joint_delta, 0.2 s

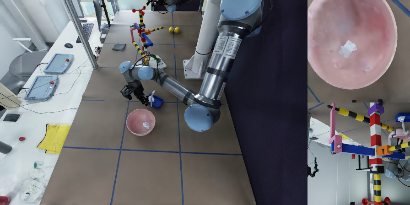R joints 51 -85 121 -9 107 -149, 446 -220 479, 47 86 -22, -88 48 1, 44. L joints -58 -105 -103 -65 -129 -75, 458 508 143, -31 17 -94, 69 -63 -34, 33. Camera 360 1117 1016, 3 -58 -82, -100 -4 -2

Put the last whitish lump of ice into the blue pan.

R500500500500500500501 L482505512499492435501
